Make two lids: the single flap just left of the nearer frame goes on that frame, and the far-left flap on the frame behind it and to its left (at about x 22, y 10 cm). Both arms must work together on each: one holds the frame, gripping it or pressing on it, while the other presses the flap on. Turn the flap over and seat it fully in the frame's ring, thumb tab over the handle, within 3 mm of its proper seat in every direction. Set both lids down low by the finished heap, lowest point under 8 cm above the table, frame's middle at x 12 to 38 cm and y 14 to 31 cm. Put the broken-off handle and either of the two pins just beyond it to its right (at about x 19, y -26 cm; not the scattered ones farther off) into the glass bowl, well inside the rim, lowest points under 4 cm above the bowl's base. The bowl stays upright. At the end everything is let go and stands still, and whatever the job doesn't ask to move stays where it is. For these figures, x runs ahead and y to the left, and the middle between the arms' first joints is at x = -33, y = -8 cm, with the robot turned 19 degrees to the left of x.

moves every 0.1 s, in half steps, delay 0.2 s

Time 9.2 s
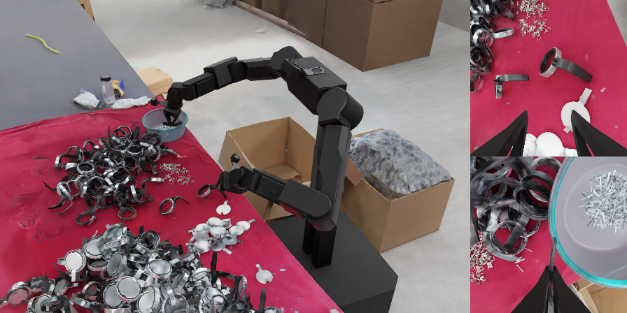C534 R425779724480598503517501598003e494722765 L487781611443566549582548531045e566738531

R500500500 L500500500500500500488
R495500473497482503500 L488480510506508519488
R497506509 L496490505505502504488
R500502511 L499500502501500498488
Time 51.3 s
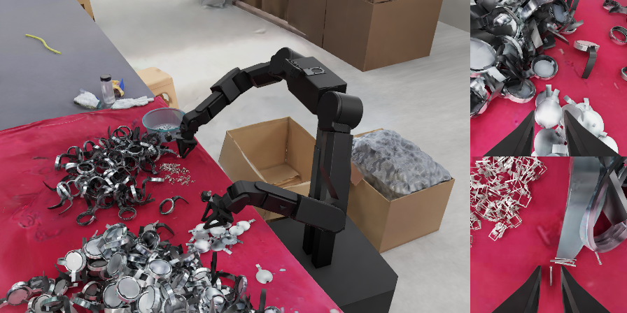C534 R440808700475596486454501589021e499736763 L477778552430570489474489596032e584765548

L624498418503494475494
L622498417501494475500
L619514425503494475500
L617526426503494475500
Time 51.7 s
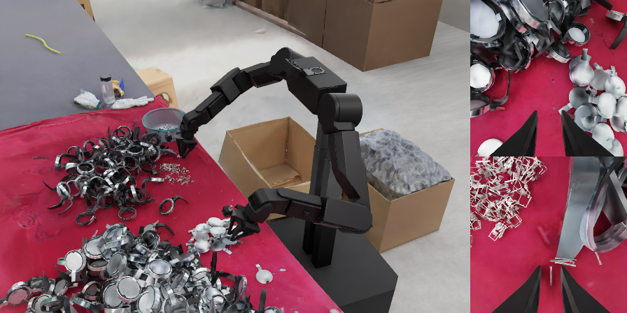C534 R440808700475596486454501589021e499736763 L500778537442581492468487594025e603757541

L608548431504494478500e582430479
L603562429501494479500e572436484
L590568439499496478500
L571566452502494484500
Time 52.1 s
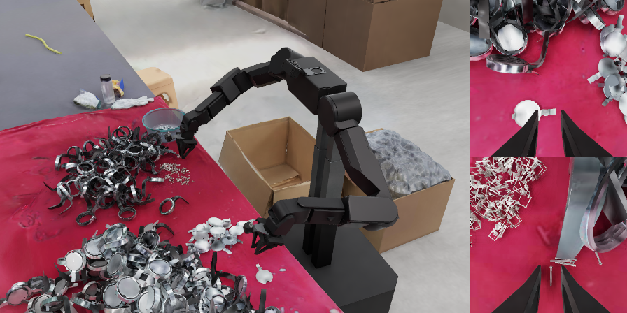C534 R440808700475596486454501589021e499736763 L519784526452588495465486593024e619747537

L548546467500496489500
L538530473499498491500
L523512485498500493500
L517504487498498495500
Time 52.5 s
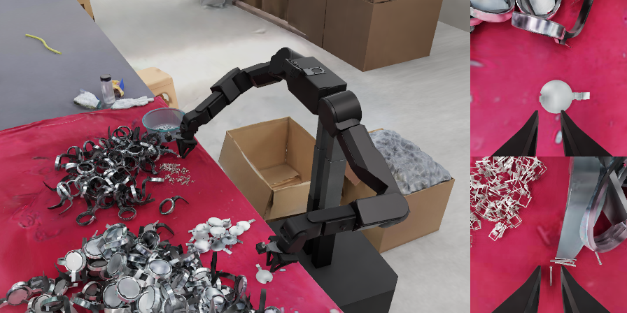C534 R440808700475596486454501589021e499736763 L529794519459591496462487592024e625743538

L514502490
L514502492498500495500
L513502494498500495500
L512502491
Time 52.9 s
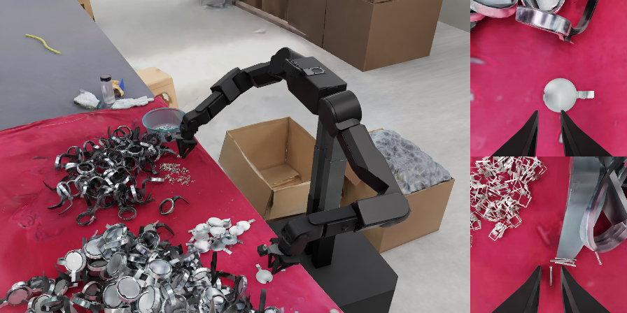C534 R440808700475596486454501589021e499736763 L530795518459591496462487591024e626743538

L511502493
L511502493
L511502493
L511502493
L511502493
L510504495
L507504498
L504502500
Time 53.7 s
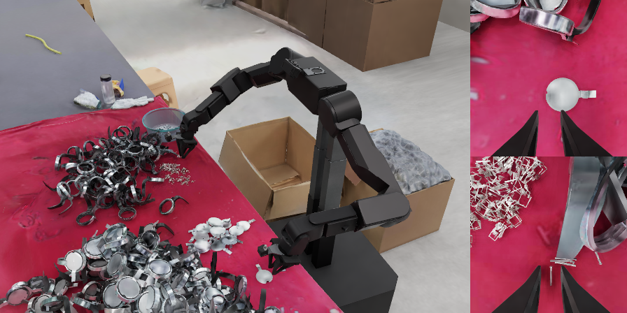C534 R440808700475596486454501589021e499736763 L531795517460591495461488591024e626742537

hold
hold
R500500500500500500494 L500508500
R500500500500500500494 L496518500498502499500
R500500500500500500490 L487536501
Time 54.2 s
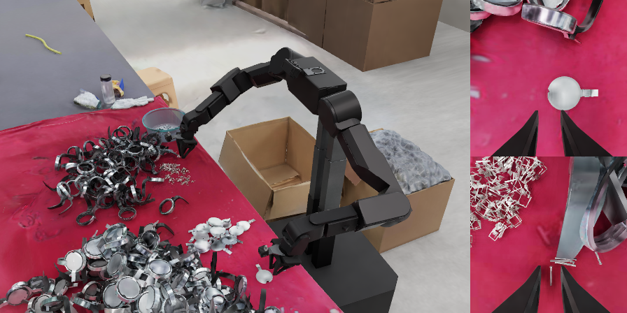C534 R440808700474596486454501589020e499736763 L531795517461592495461488591024e626742537

R501500498500500500491 L480548503502504501500
R503500499500500500493 L473544503
R500500500500500500495 L476544506
R501486503500502500500 L479534510
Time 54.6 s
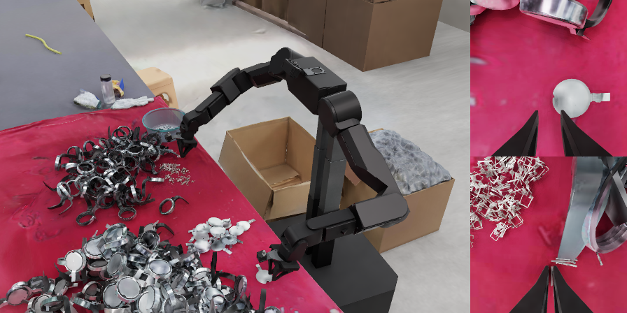C534 R441808699475596485453501588003e499736763 L530801516462592494463490592024e624743537

R503470503501504498500 L479522510
R502432505501508498500 L484514509
R497396508500510500500 L483510511
R473374522497516503504 L485506512
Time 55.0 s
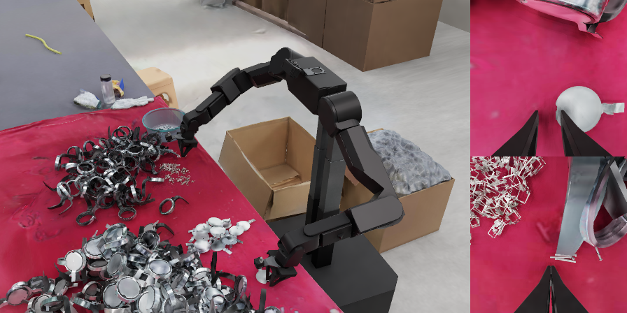C534 R442807701477597488456500590001e499735763 L529806515462592495462490592024e622746538

R451368535495520502500 L485502512
R435392566498528499500 L485502512
R422412584500532500500 L485502512
R415446605501536496500 L485502512
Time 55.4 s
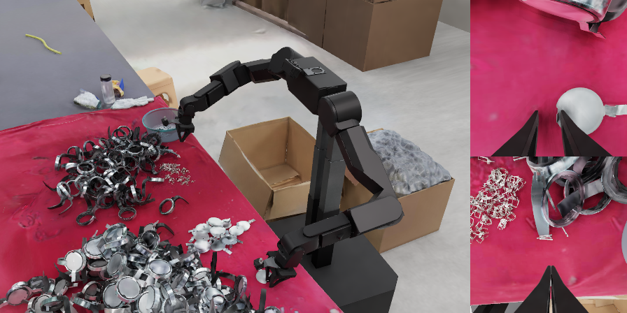C534 R439789707480598492467501594001e498727767 L529807515462593495462490592024e621746538

R412466619500540494500 L485502512
R418490619500540494500 L485502512
R423504612500536496500 L490502509
R444534577500526496500 L496502505
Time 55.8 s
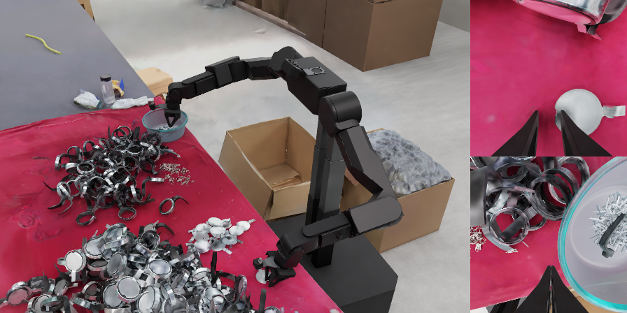C534 R424781725483599498488500599001e496722767 L528807516462592495462489592024e621747538

R461556548497520497500 L499502504
R482568519496510499500 L499502504
R494572511498506499500
R502564505
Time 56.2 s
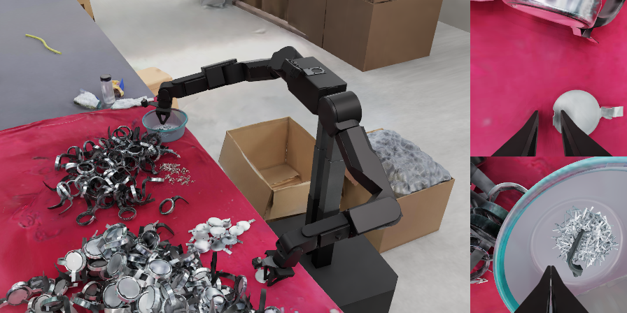C534 R414789739484599501502500600001e493724764 L527807516461592495463489592024e620747538

R506554502
R501530503
R499516502
R499506502
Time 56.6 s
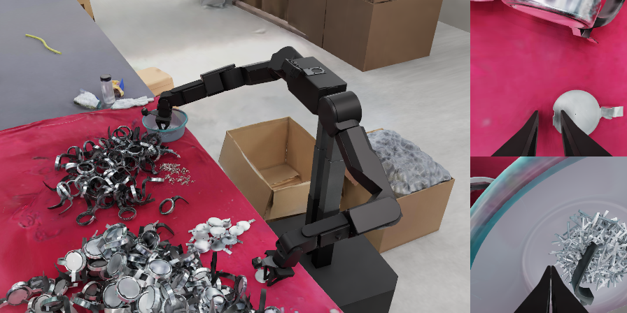C534 R414800739484599501503500600001e492728760 L527807516461592495463489592024e620747538

hold
hold
hold
R501498498498502499516 L499500502501500498494
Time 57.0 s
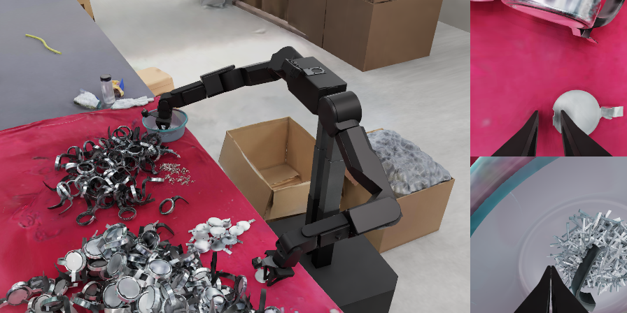C534 R414802740484599501504499600001e492729759 L527807516461592495463489592024e620747538

R500498500498502499516 L499500502501500498494
R498492499498500499511 L500500500500500500488
R498486499 L503500499500500500490
R498460499 L505502498500500500492
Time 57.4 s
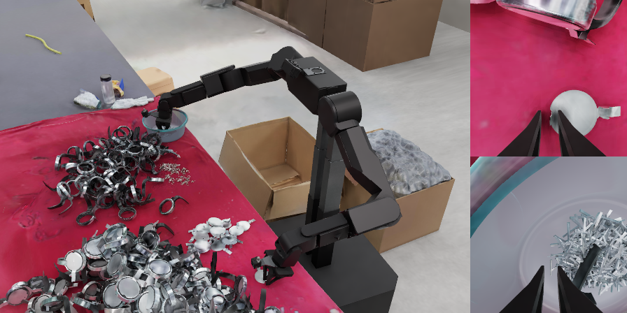C534 R414802739485599501504500600014e492729759 L526807517461592496463488592016e620748538

R496434499497500501500 L505502498500500500495
R496400494492496504500 L506500496501498498495
R490374486487494506500 L506500496
R499370461479490505508 L502490501
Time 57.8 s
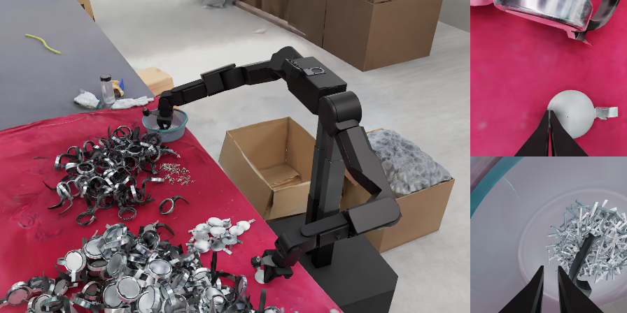C534 R416798740489599500504500600015e493727761 L526807517460592496464488592001e620748538

R513382441471488502508 L500482504
R534406414462482499508 L489458517500504506504
R546420398456478499505 L478438526500506511500
R557434391454478498506e520484522 L466418545501510520500
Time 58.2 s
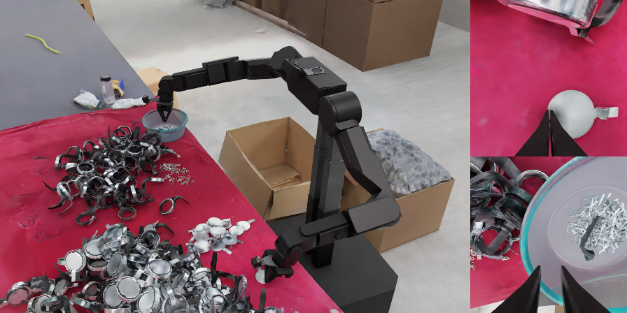C534 R420779732493598483499517598022e496720767 L526806518462592496463488592001e620748538

R568450391455476494505e517488519 L459406553502514529500
R568454397460476494506 L453410570503518537500
R569460389454476492500 L448422579505522544500
R570468385453476494505 L447434591511524547500
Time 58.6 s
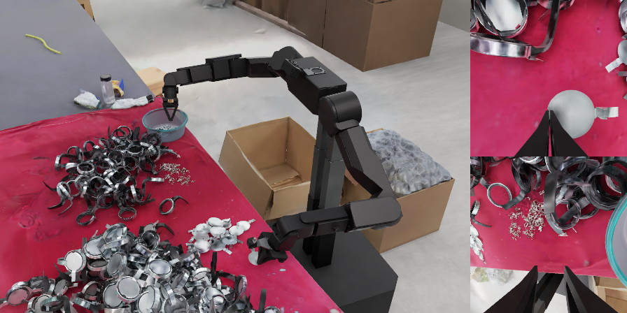C534 R431767710502586450489550586029e499719770 L519793528449586502472481594001e621748539

R571474375451476493500 L449438586509522546500
R576480374452474491500e499552478 L449440586508522548500
R575480376451476493500e499562468 L447442587510524548500
R574482380451476493505 L444450588510524548500
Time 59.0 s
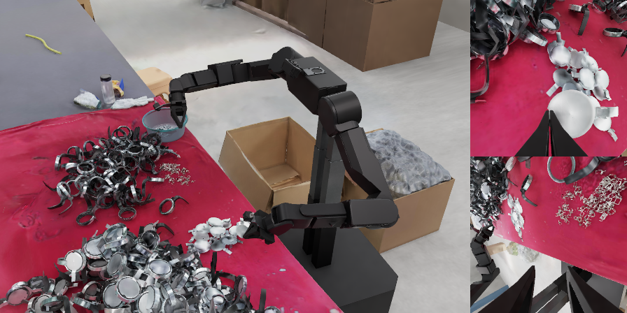C534 R444762687517564425483577561033e500727768 L507781546425564518497470595001e621755544

R576484379452476491505 L439454586510524548500
R572490379459480491500 L439470586511522547500
R569492382462482494500e512602421 L440484582509522544500e437556543
R561498399470486495500e516594423 L439490584512522543500
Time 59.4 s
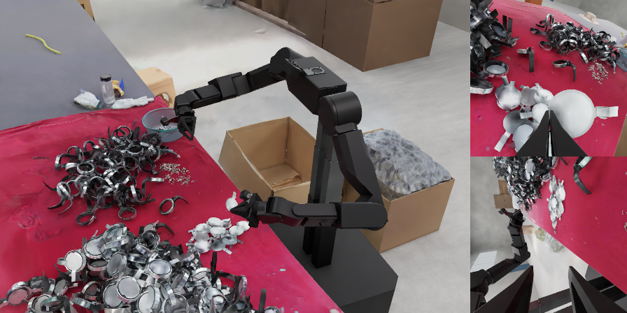C534 R458761664533535412482594530037e500741759 L496770567413531538527468591001e614764551

R549504412478492496500 L434490580514520543500
R529502449489494500500 L434494580510520542500
R517500470495496502500 L433494578510520542500
R508502484e507520481 L434492580513522541500
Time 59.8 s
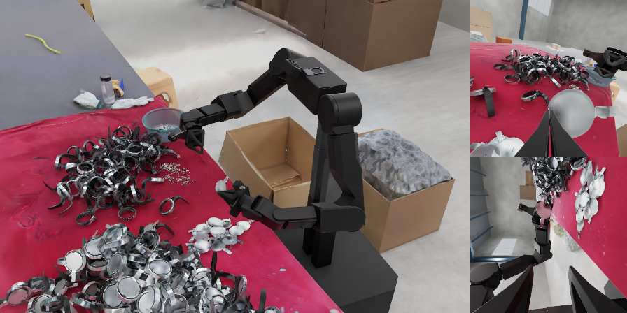C534 R468761645541516410485598510037e502757746 L484766587416497555554477581001e599774560

R507500494e509516486 L431494579513522541500
R501492498 L434494576513520541500
R497492503 L433492571514520537500
R497494503 L444494558511518529500
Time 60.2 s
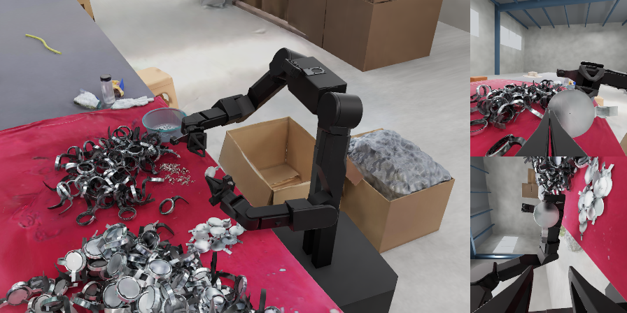C534 R470762641542514410485598509037e503760743 L472764607434467568573494568001e578779570

R497494503 L453496547507514522500
R497494503 L470502525503508514500
R499492502 L480508514502504507500
R499492502 L490508498
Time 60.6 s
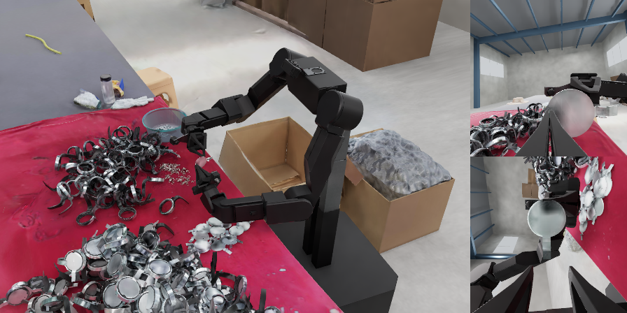C534 R470762641542514410485598509037e503760743 L463761620454449572581508558001e559776574

R499494502 L495504492
R499494502 L496500488
R499494502 L496498488
R499494502 L498498489
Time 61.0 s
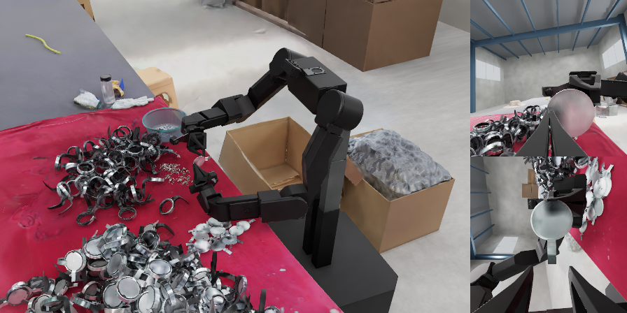C534 R470762641541514410484598509037e503760743 L462763622456448573582509556001e555774574

R499494502 L498496489
R500494500 L498496489
R500496500 L498496489
L498496489
L498496489
L497498490
L497498490
L499500491
L499500491
L499502491
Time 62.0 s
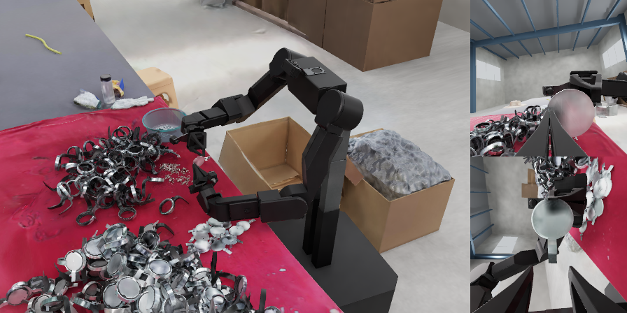C534 R470762641541515410484598509037e503760743 L461762622456447573582509556001e554774573

L501502492
L500502494
L498502493
L499502491
L499502491
L499502491
L499500491
L500500494
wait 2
Le497486473
Le491470450
L506514502492504499500e486456433
L507512498494502498500e483452436
L506514502492504497500e478450443
L509514503492504499500e476448449
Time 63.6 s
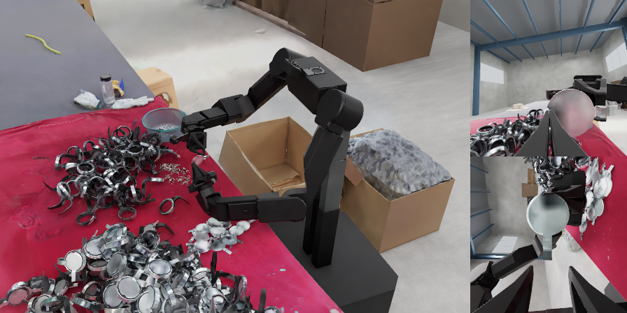C534 R470762641541515410484598509037e503760743 L460761621455444570580508559001e552768566

L506508500494502498500e472446454
L509510503492504497500e472446460
L511506504494506500500
L511504504496506500500
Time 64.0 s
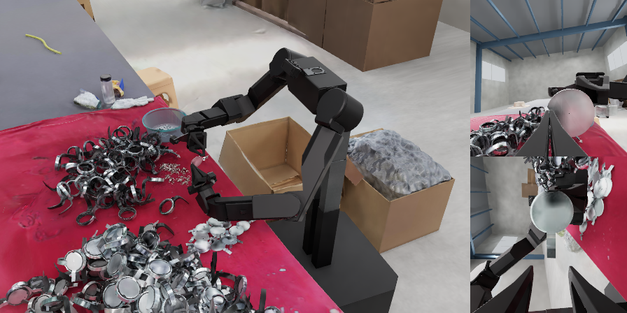C534 R470762641541515410484598509037e503760743 L460762621453446570580507559001e547759557

L508504501
L506506500
L506506500
L506506500
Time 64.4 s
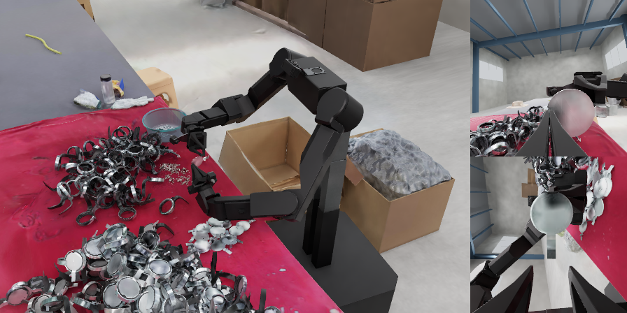C534 R470762641541515410484598509037e503760743 L460762621455447571581508558001e545755555

L506506500
L506506500
L506506500
L504504500
L504504500
L504502500
hold
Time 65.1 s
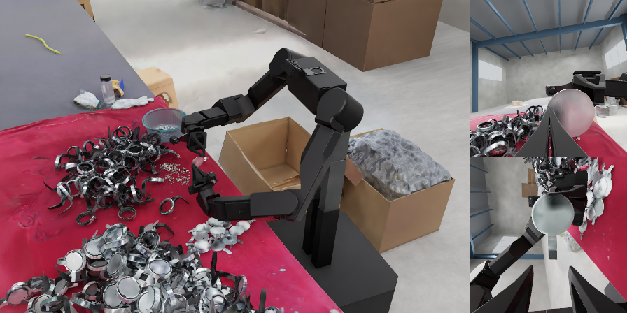C534 R470762641541515410484598509037e503760743 L461762621455447572581509558001e545755554

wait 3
R501500496
R503500491
R507502481
R511504470
R514502461
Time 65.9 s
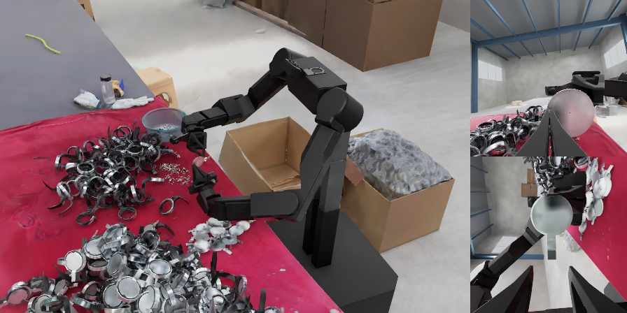C534 R470762641541515410483598509037e503760742 L461762621455447572581509557001e545755554

R519502454497496501500
R516498461
R514496469
R510498478e501512479
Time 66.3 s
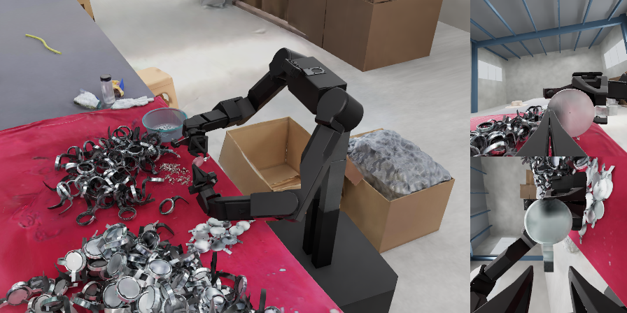C534 R472764636541516410483598510037e503762739 L461762621455447572581509557001e545755554

R509498482e502512482
R507494486
R505496491
R505498493
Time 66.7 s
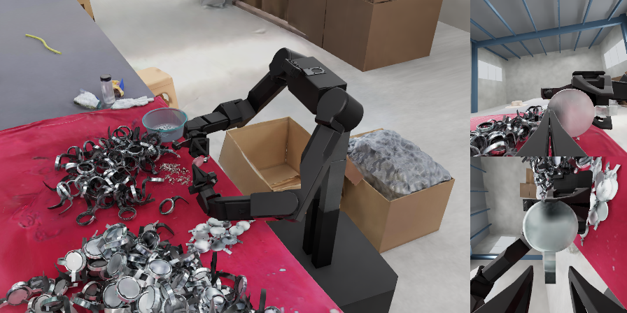C534 R473764633541516410482598509037e502763737 L461762621455447572581509557001e545755554

R505498493
R502498494
R502498494
R502498494
R502500494
R502500494
R501500496
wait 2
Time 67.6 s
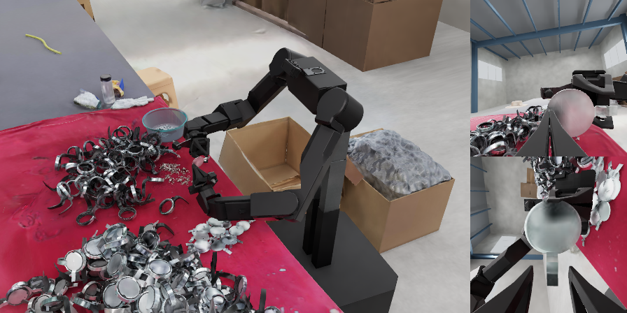C534 R473763632542515410483598509037e503763736 L461762621455447572581509557001e545755554

hold
R501502498500500500496 L500500500500500500490
R499504497
R499504497500500500485
R499504497501500498487
R500504500501500498494
hold
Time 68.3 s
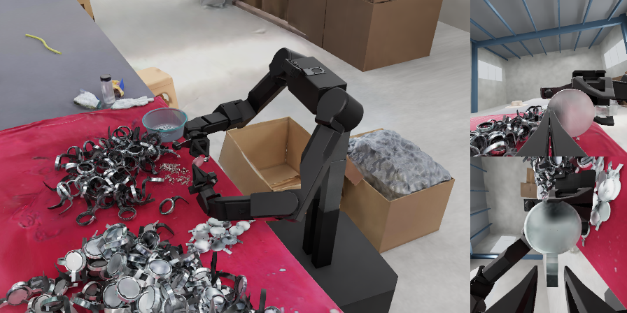C534 R473763632542516410482598509024e503764736 L461762621455447572581509557001e545755554

hold
hold
R498504499501500498478
R498502499501500498478
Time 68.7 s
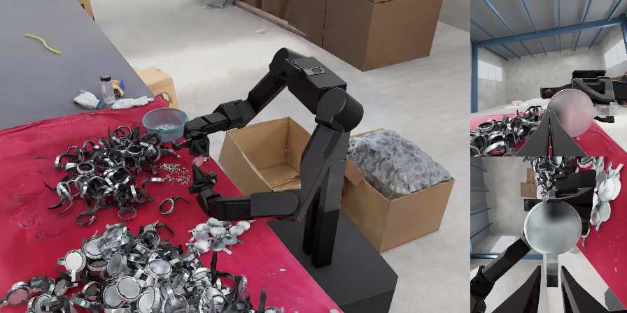C534 R473763632542516410482598509021e503764736 L461762621455447572581509557001e545755554

R500500500498500499490
R501498498498500499490
R501498498498500499490
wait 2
L498502499500500500519
L498502499500500500519
L500500500500500500514
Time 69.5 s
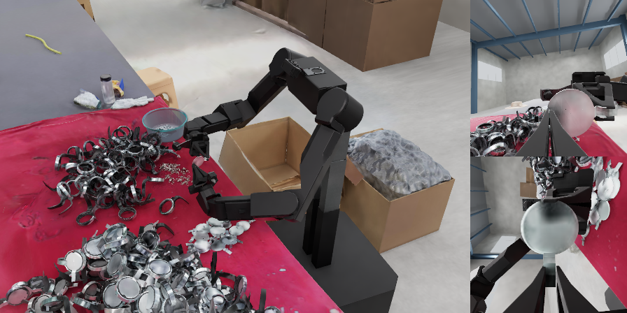C534 R473764632542516411483598509011e503764736 L461762621455447572581509557003e545755554

hold
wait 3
R497498508 L502504494
R493498514 L505506491
R479494535506504502490 L508516484499494497500
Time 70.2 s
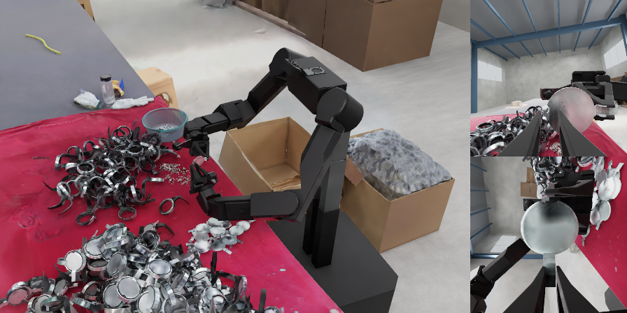C534 R474763632542515411483598509011e503764736 L461762621455447572582509557019e545755554

R466490551511510504490 L510524478498490493500
R451482563524520511490 L508528479499480485506
R446470559532526516490 L501518485499474480506
R452456549533526525490 L498506499499468478508
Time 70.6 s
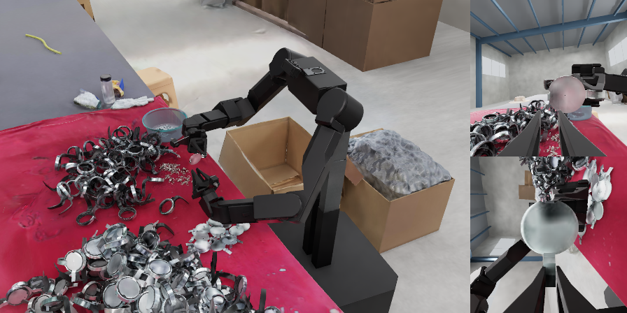C534 R469763638538519409484598514011e502761740 L462767618448451570578506562020e549757553

R454452543533526525490 L490502505501462475506
R471464532525518518490 L493496512503462475508
R482472521516510514490 L492496516503462475506
R493490512507504509490e498492506 L489490519505462476509
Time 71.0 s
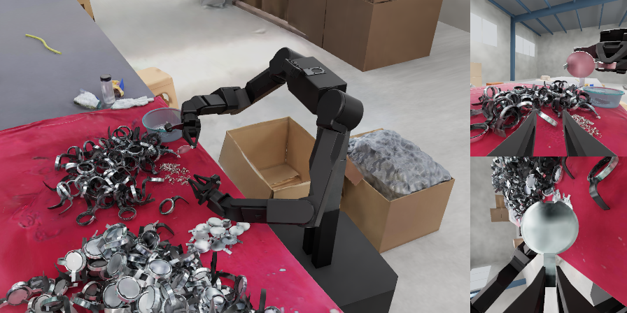C534 R459758647517543411481590540011e499752748 L459774616422469554558495581030e559763554

R499496508504500506490e501498503 L485486529505462476506
R500500506 L485484535504462478508
R499498504 L486488533504462478506
R499500504 L488496527505462476507
